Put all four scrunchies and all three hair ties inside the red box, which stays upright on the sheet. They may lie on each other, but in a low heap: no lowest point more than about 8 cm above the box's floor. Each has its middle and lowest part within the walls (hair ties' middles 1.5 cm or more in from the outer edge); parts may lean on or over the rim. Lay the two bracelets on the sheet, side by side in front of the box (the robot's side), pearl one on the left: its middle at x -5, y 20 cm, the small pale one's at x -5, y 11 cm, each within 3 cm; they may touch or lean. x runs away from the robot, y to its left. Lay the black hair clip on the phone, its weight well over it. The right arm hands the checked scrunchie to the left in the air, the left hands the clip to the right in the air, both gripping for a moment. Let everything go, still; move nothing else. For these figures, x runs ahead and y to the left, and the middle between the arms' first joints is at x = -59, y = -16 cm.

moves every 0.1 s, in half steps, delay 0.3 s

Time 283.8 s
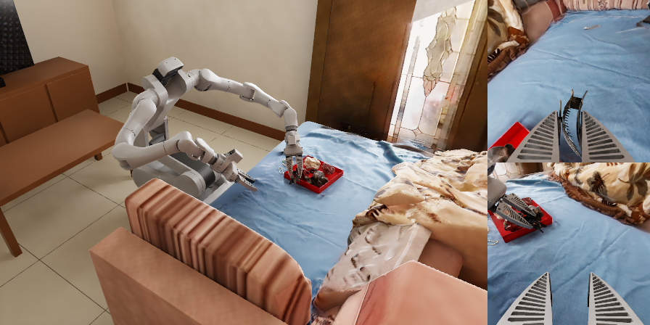C534 R510767602574566508517493402061e369725590 L564785641505567426401515507036e506708768

R523492527470478489500 L473474481508488514500
R523494527468478491500 L473476481509488516500
R523494527468478491500 L475476481509488516500
R523490527468478489500 L473476479509490516500
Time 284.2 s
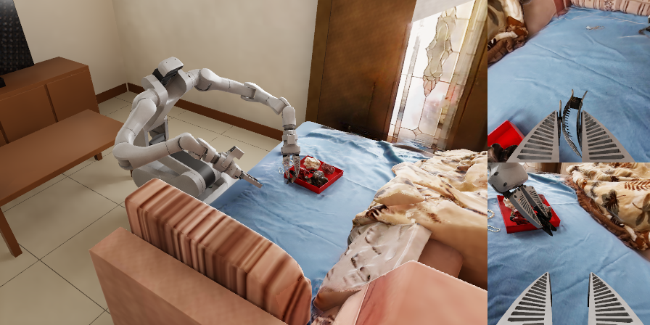C534 R514766606578562506531470410061e369725590 L559782639504572431400505500036e507706765

R523490529468478489500 L473476479509488516500
R523492529468478491500 L475476479508488514500
R523490527468478491500 L473478481508488514500
R525490527468480489500 L473478481507488516500
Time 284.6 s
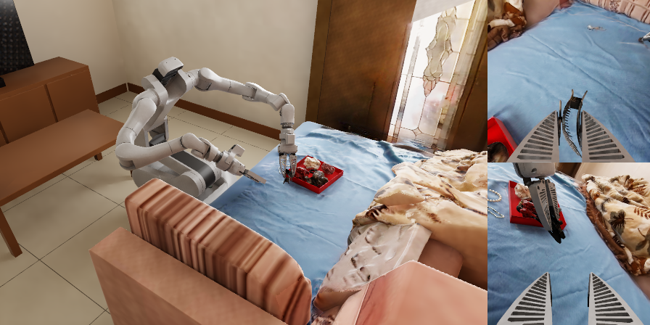C534 R518766611581558504541448425061e370725590 L554779636500577436401494492036e509704760

R525490527468480489500e510510506 L471478481509488516500
R523492529468480491500 L471480481509488516500
R521500527474484493500 L475480481506492514500
R523500523480488495500 L482486487506494512500e505458474
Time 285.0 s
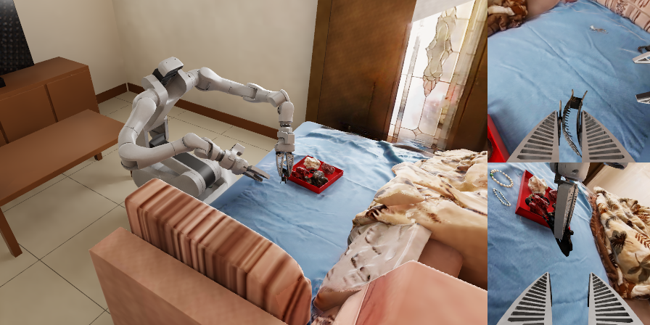C534 R523766615584554502546430446061e371726590 L548775633497580441403484483036e510702752

R520498513484490495500 L492486490504494508500
R512496508490494496500 L506482494
R510502504 L500492498502496500500
R512504502 L496498498e502474498
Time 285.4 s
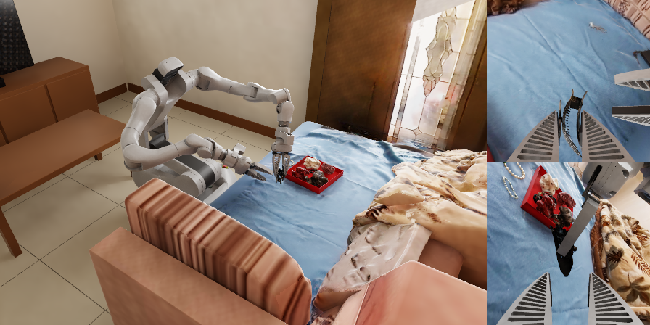C534 R527766620587550502548419465061e374727591 L543773630492583445406475476036e511698745

R512506500498500500500 L502494500502498502500
R510506500 L510486498
R510506500496500500500 L502490496500496502500
R510506500 L496496496
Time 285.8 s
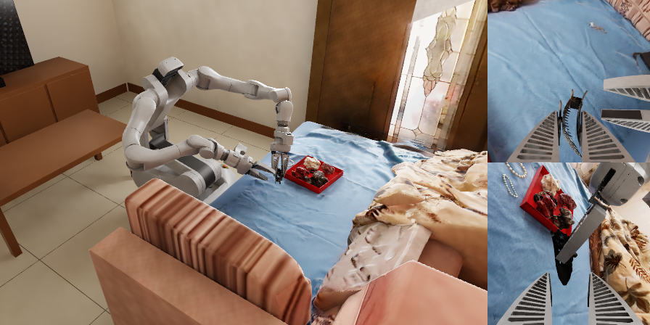C534 R530766621587549503547418468061e376728591 L541772629492584446407474474036e512694744

R506502498 L496500498e502474496
R502502496 Le502472498
R500502496 L520484499
R500502494 L510490500
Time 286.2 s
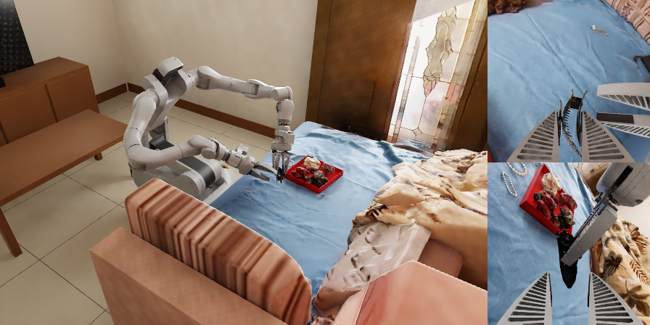C534 R532767622587549502547417470061e378729592 L541772629491584446408473473036e512692743

R500502494 L504498500
R500502494
hold
hold
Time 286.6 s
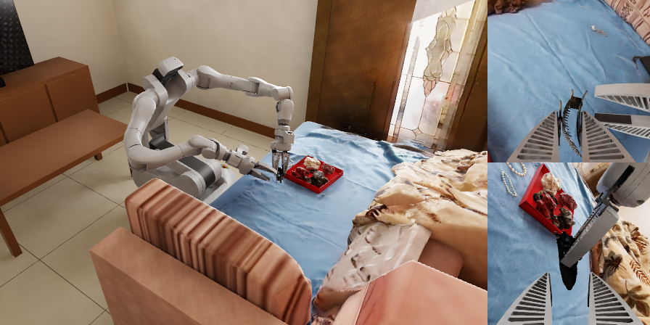C534 R532767622587549502547417470061e378729592 L542770628492584446408473473036e512689744

hold
hold
hold
hold
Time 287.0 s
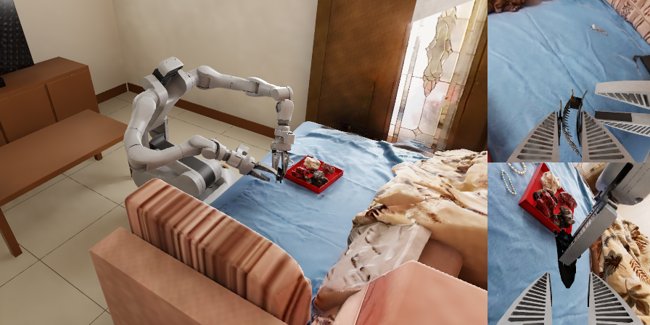C534 R532767621587549502547417470061e378729592 L542771629492584446408473473036e512689744

R516510501
R532520501
R538522505
R536516509
R530510509
R524506507
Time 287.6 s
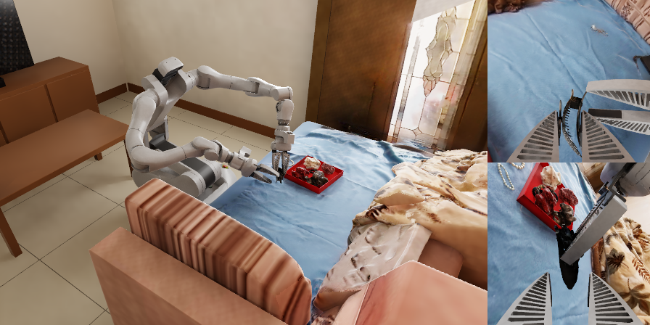C534 R535771620587550501548418469061e381730593 L542771629492584446408473472036e512689744

R516502505
R514502506
R512502506
R512502508
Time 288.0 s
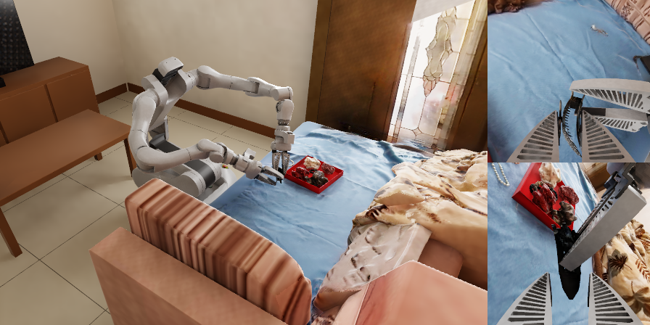C534 R540774620587550501548418469061e386732595 L542771629492584446408473472036e512689744

R512502506
R514502506
R512500506
R506498506500498498460
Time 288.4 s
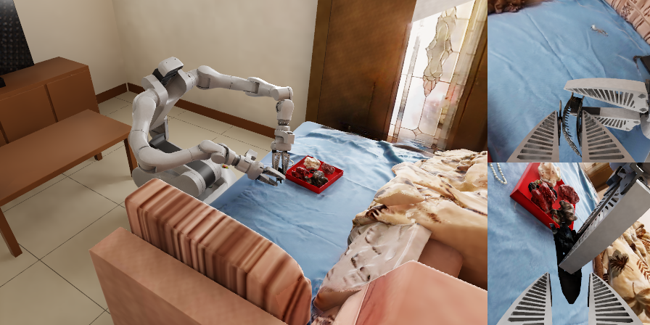C534 R542775621587550501548418469061e387732595 L542771629492584446408473472036e512689744

R504496506500498498460
R502498504500498498460
R502498504500498498462
R502498506500498500462
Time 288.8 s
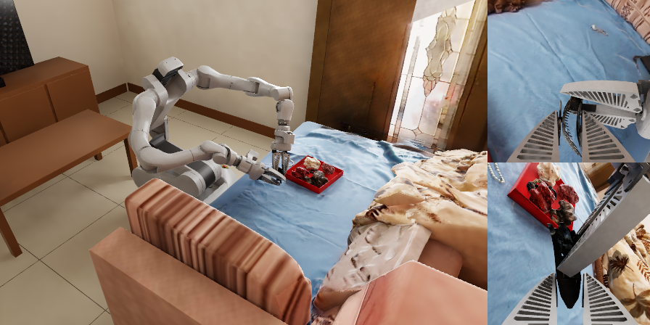C534 R544775621587549501547417470041e389733596 L542771629492584446408473472036e512689744

R500498504500498500462
hold
R500500504
hold
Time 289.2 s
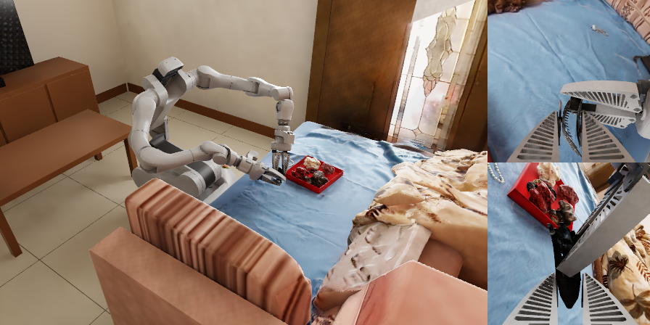C534 R544775621587549501547417470039e389733596 L542771629492584446408473472036e512689744

hold
R500500502500500500507 L500500500500500502519
L500500500500500502519
L500498498500500500513
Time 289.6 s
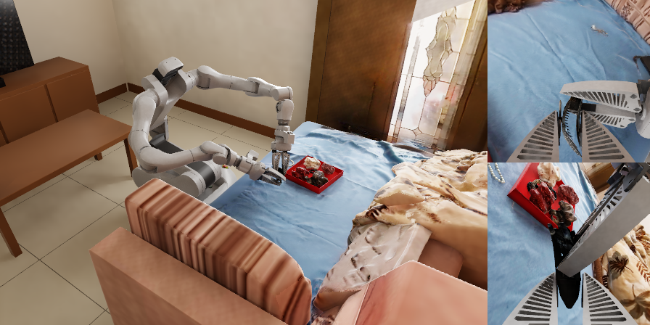C534 R544775621587549502547417470039e388733596 L542771629492584446408473472036e512689744

hold
hold
hold
hold
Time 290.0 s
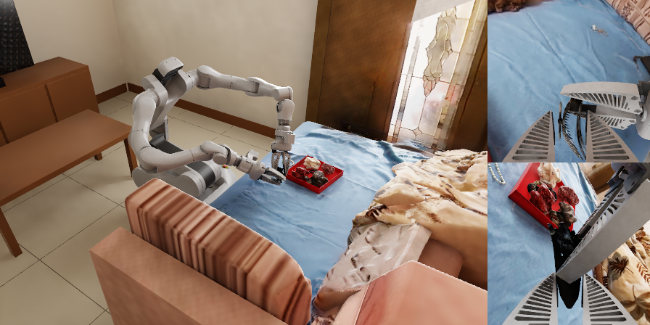C534 R544775621587549502547417470040e389733596 L542771629492584446408473472052e512688744

L503476516
L505454530
L507438540
L507436544e499448534
L511438544e495440534
R486502488506506506500 L521432539
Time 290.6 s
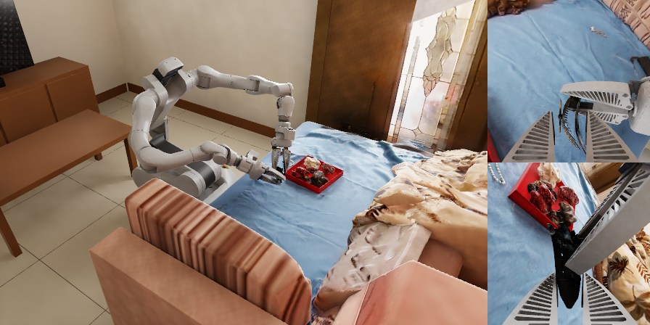C534 R544775621587549502547417470040e389733596 L542765632491584446408473473052e512686746

R469504477512512512500 L517432537
R453506462521518517500 L507462526
R443512456525520521500 L504482510
R461510469514514514500 Le496470500
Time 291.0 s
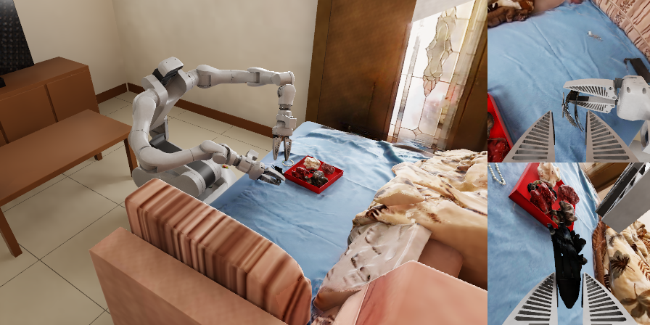C534 R543775620586551501548419467040e388732595 L543754640491584446408473473052e511677752

R461510469514514514500 L500502504e494466500
R447512464521518519500 L514482498
R461506467514514514500 L506488498
R459510469515516516500
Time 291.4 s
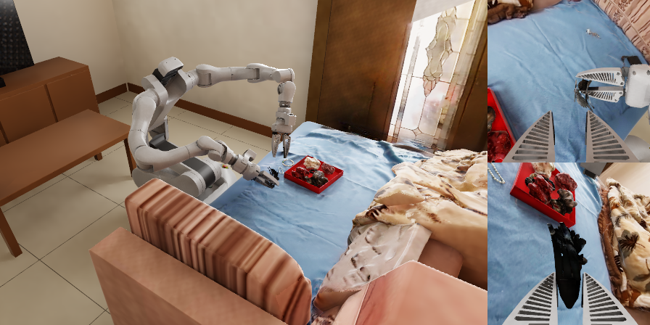C534 R534776613580560499552430452040e386730594 L543752642490584447408472472052e511672754

R447512464519522519500 Le494468496
R463506469512516514500e500502502 Le492462496
R461506471512516514500e502502502 L512476492
R447514466517524517500 L500496498
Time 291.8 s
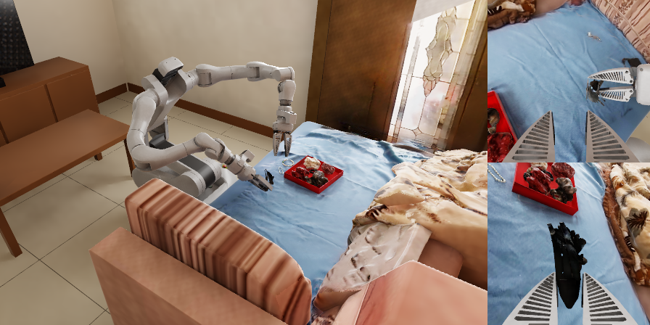C534 R525777607572569497553442438040e385729592 L543752643491584447408472472052e510670754

R461510473512518514500 L498508504
R459510475512518514500 L498506504e494474494
R449508466517524517500 L500502500e492470494
R463506471512518514500 L506484494
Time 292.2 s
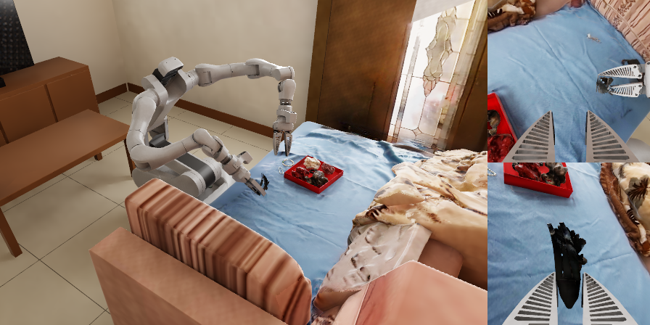C534 R517778599564576494549454426040e386728592 L544750642492584446408473473052e509666754

R463506471510518514500
R451504464515524518500 L498506502
R465500471510518512500 L498506502e494478492
R468488453504522510500 Le494476492
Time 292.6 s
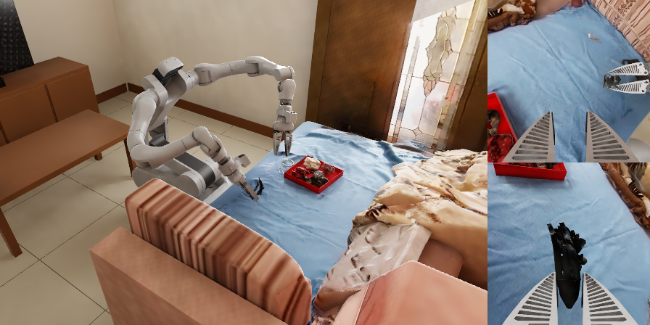C534 R509780594555583493542465416040e387726592 L544749642492584446408473473052e509663754

R451498456509528516500 L504488496
R466484451504524510500e499424472 L500502500
R470474441504528508500e501430478 L498506502
R462482447508532512500 L500506504
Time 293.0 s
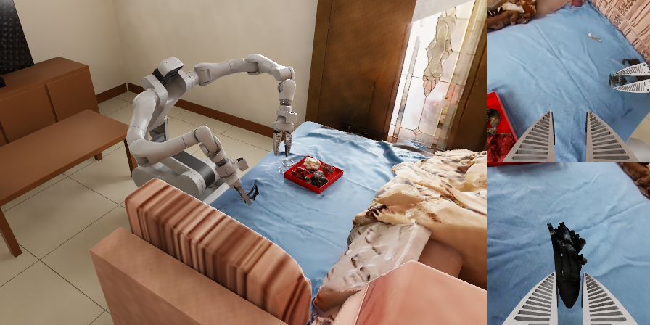C534 R500784591545589494534477409040e388718588 L544750642492584446408473472052e508661753

R481480457504522508500 Le494480494
R475486459504520508500 Le494478492
R455496461508528514500e504452492 L504488494
R469490465504522510500
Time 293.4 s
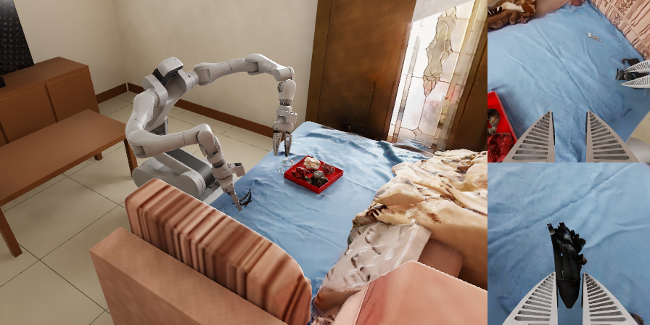C534 R491783581534593490518483403040e389706584 L544751642491584446408473472052e508660753

R483478459500522506500 L498506504
R463494463504530512500 L500504504
R473494467502522508500 L500502502
R475490465500522508500
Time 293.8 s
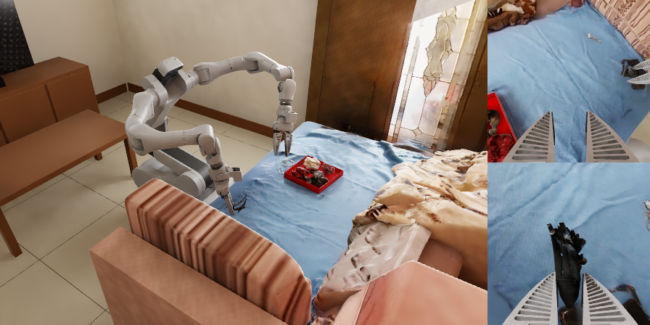C534 R483784575524596489504488401040e390699583 L544750642492584446408473472052e507658753

R455500463502530514500e510466500 Le494484492
R471494469500522510500e506464500 Le494484492
R485482464498522504500 L502488494
R467492461500530510500
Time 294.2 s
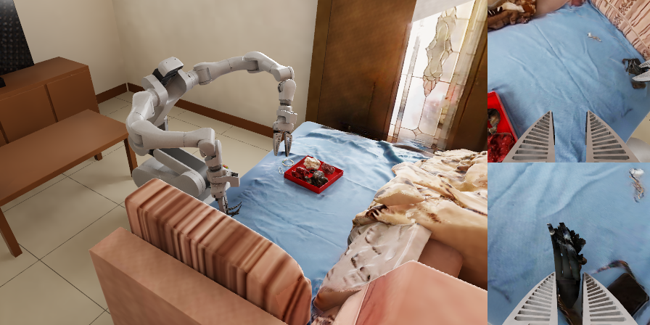C534 R473786569512598488488489401039e392695583 L544751643491584446408473472052e507657752

R475496467500522508500 L500508504
R477494469498522508500e512466502 L500506504
R457500465498530512500e512460504
R487484462494522504500
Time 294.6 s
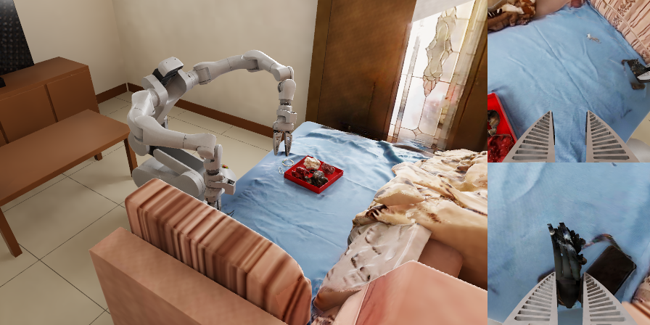C534 R466786561502599486472487405039e393690583 L544750642492584446408473473052e506656752

R487488464494522504500
R461500463496532512500 Le496488492
R473498469496524508500e520474507 Le496486492
R483502471494520506500e522474507 L502490496
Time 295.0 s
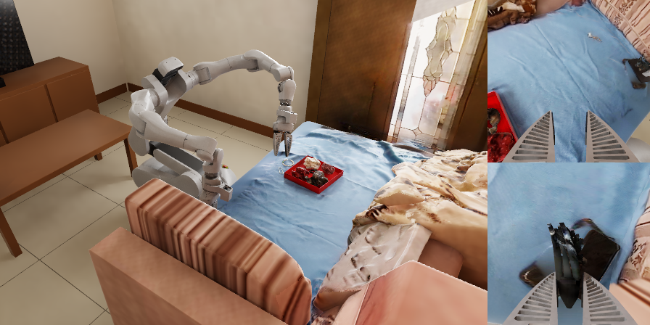C534 R458786555492599485459483410039e396685584 L544750642492584446408473472052e506655752

R483502469494522506500
R489502476496516504500 L500504502
R494516488498510502500 L500504502
R492528494500508502500e518500507 L500504502
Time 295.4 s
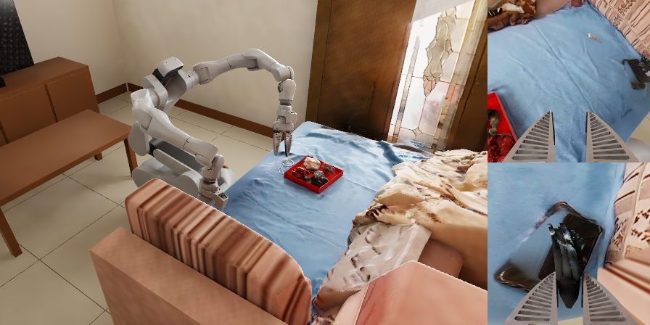C534 R449788549481597485446477419039e399683585 L544750642492584446408473472052e506654751

R494526496500506502500e516494507
R514510500
R516504501500502496519
R508504502500502498519
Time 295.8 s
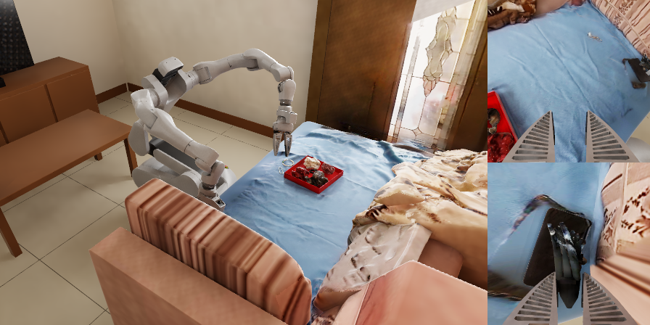C534 R445792546476596485441474423039e402683586 L544750642492584446408473472052e506654751

R506500502500502498513
R506496502
R506486502e504478504
R508480502e506474504 Le496490494
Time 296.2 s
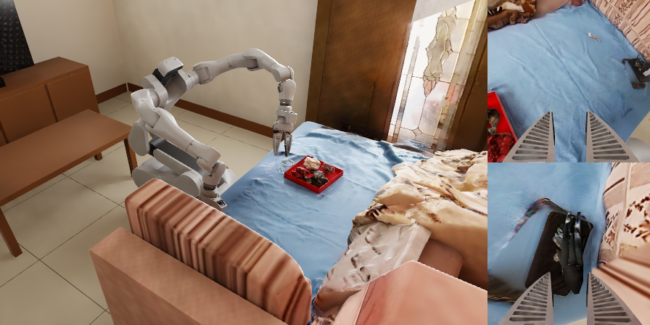C534 R447792546477596485441474424056e403682586 L544750642492584446408473472052e506654751

R518478503 Le496490494
R514484504 L502492496
R508486504
R506486504 L500504504
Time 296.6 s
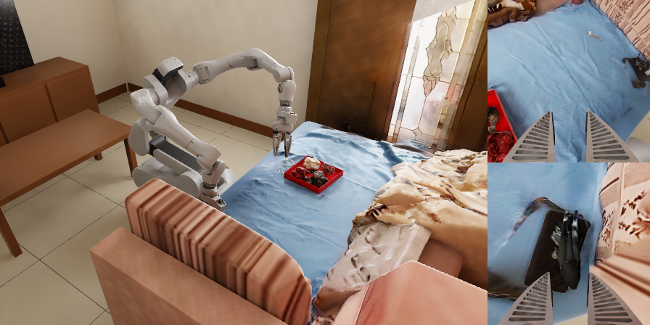C534 R446790546476596485441473424058e403680587 L544751642491584446408473472052e505653750

R504486504 L500504504
R504488504
R504494504
R504498504e506492504
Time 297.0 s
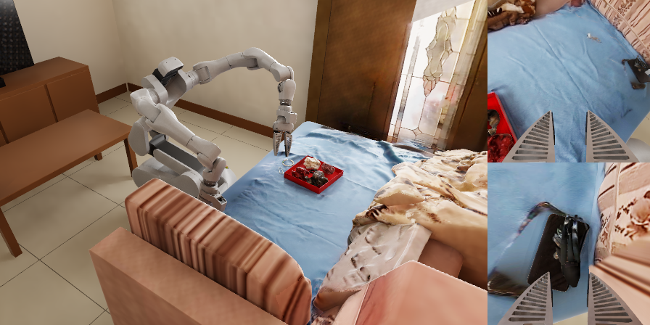C534 R448788546477596485440474424058e404678587 L544750642492584446408473472052e505653750

R504498504e506492504
R510496504
R510498504
R506500502
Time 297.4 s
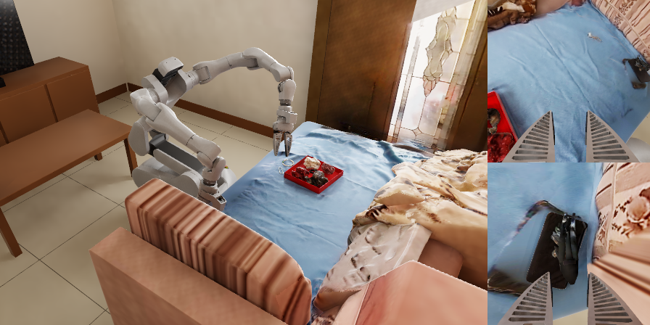C534 R447787546477596485441473424058e404677587 L544750642492584446408473472052e505652750

hold
hold
hold
R502480500
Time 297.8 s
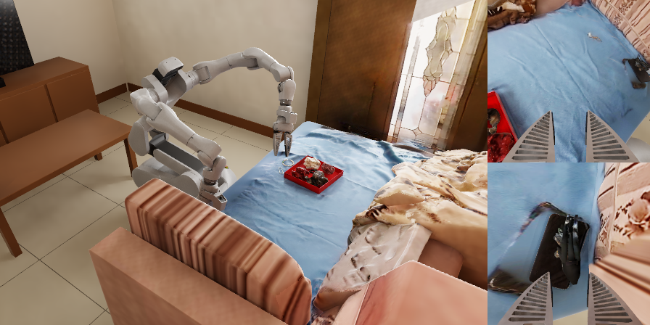C534 R448786547477596485440474424058e404676587 L544750642492584446408473472052e505652750

R504464502
R502458500
R500466500
R500472500
R498476502
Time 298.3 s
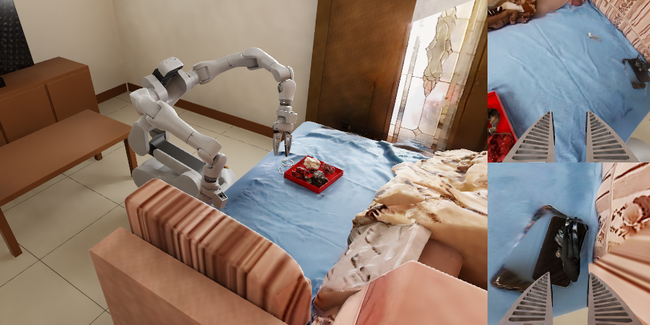C534 R449782547478596485440475424058e404674588 L544750642492584446408473472052e505652750

R498480500e508478508
R498484500e508480508
R502482502
R500484504
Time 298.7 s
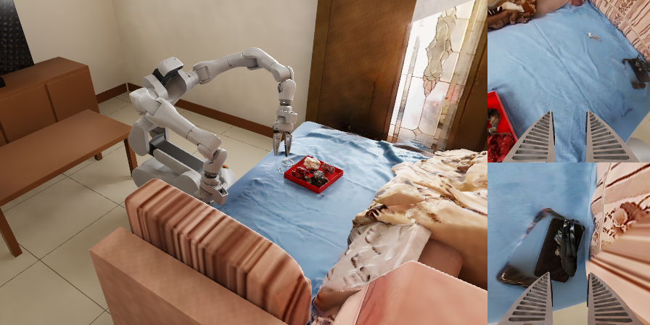C534 R449778547478596485439475425058e404672588 L544750642492584446408473472052e505652750

R498486504
R496488502
R496494500
R496496500
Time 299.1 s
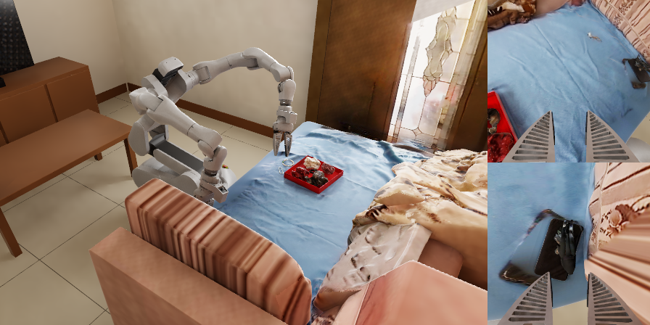C534 R450775547478596485440475424058e405669589 L544750642492584446408473472052e505652750

R496498500
R494500500
R494500502
R496500502
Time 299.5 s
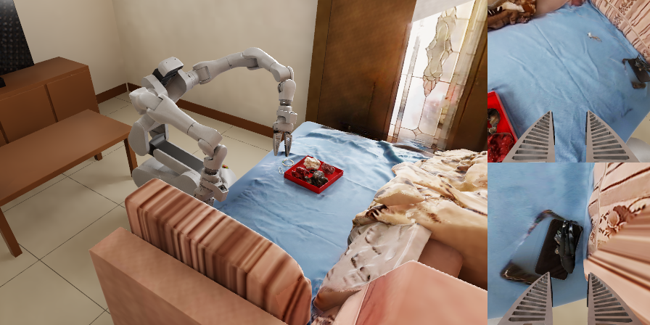C534 R450774547478596485440474424058e405668589 L544750642492584446408473472052e505652750

hold
hold
hold
hold
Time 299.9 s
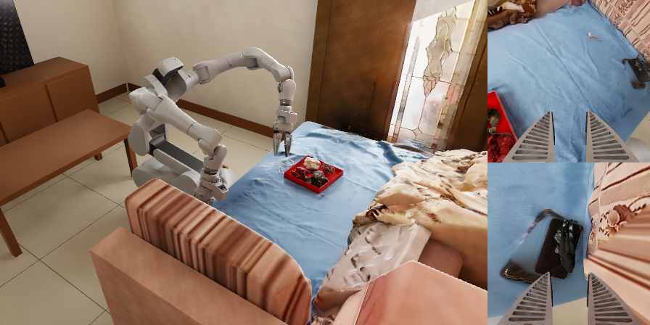C534 R450774547478596485440474424058e405668589 L544750642492584446408473472052e505652750

hold
hold
hold
hold
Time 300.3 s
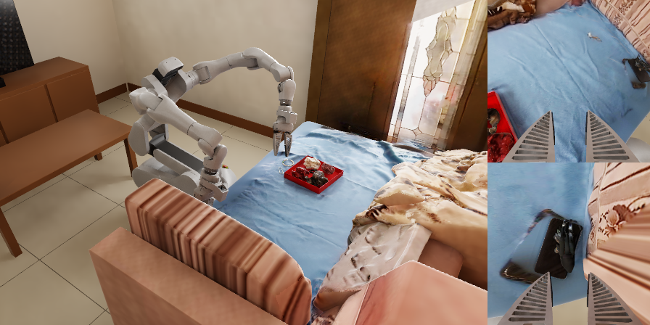C534 R449774547478596485440474424058e405668589 L544750642492584446408473472052e505652750

hold
hold
hold
hold
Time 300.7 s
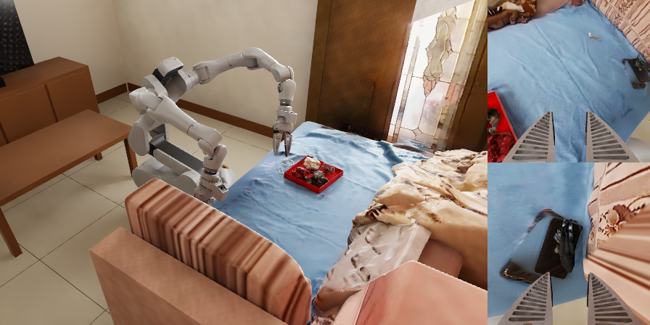C534 R449773547478596485440474424058e405668589 L544750642492584446408473472052e505652750

hold
hold
hold
hold
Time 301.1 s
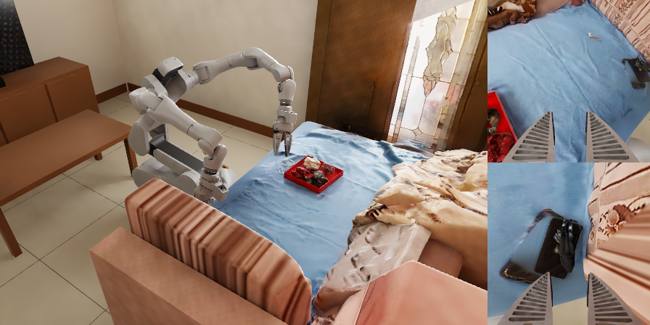C534 R449774547478596485440474424058e405668589 L544750642492584446408473472052e505652750

done
